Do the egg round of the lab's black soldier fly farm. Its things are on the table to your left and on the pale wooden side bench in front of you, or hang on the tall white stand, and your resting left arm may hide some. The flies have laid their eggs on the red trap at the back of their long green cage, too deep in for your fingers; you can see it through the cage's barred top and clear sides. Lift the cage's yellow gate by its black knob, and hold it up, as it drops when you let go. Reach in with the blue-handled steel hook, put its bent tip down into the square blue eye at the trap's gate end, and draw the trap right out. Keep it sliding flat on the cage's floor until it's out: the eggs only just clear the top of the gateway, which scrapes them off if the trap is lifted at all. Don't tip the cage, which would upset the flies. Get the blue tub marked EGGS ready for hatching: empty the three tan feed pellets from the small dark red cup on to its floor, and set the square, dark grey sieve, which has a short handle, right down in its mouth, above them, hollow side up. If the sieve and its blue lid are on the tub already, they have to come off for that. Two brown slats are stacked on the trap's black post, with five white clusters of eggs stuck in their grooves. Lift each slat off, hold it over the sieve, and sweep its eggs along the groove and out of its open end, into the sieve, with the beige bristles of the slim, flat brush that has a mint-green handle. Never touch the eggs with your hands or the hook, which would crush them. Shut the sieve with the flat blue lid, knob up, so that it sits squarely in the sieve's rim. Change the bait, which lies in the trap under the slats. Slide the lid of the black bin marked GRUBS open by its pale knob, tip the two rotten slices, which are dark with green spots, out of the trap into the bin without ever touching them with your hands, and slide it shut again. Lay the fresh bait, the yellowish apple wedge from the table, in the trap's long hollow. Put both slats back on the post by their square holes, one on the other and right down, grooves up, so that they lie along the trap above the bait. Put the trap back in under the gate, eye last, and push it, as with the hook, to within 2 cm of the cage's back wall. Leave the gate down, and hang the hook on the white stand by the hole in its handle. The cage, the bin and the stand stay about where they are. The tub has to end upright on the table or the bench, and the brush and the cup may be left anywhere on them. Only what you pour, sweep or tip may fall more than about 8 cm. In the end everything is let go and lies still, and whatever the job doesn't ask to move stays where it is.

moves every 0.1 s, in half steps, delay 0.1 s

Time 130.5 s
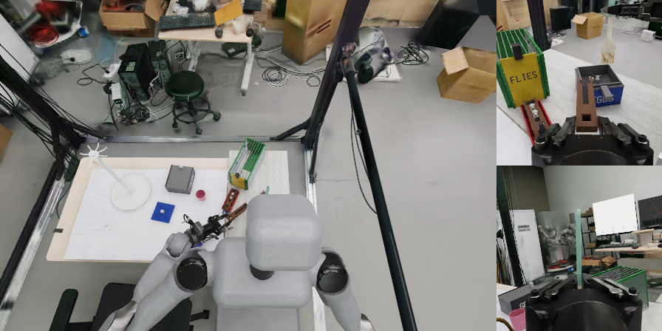C562 R509788360437500578577515562006e592781220 L470818344567552553563499422030e390753223

R474496452500490500495 L424506506500490500490
R482496464501492502495 L424506506500492500490
R490496483 L423506504498492501490
R495500494 L422504507498490501490
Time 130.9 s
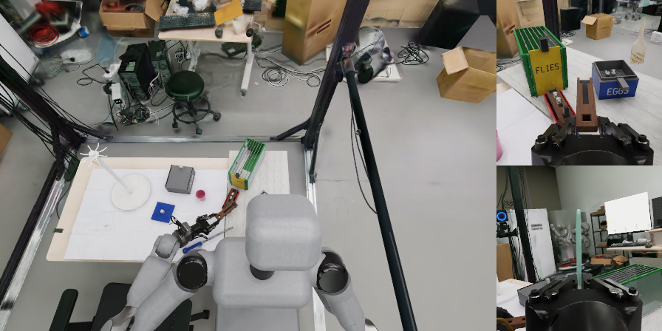C562 R505788353433500574573515566006e594777216 L456818345565551557566499425030e392750219

L424506506500490500490
L426508505500492500490
L427514504500492500490
L430518505500490500490
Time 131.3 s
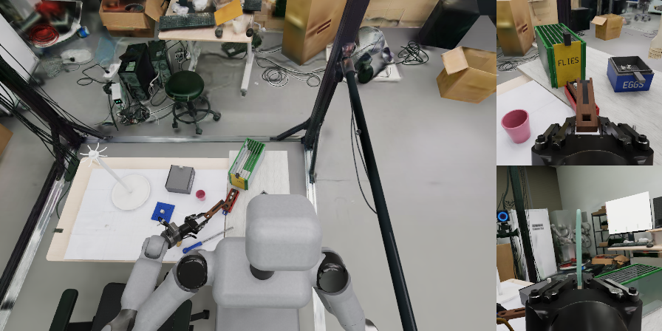C562 R505788352433500574573515566006e594776216 L443818347562550560570500428030e393749217

L434530504498490501490
L435534503498492501490
L440542503499492498490
L444548503499492498490
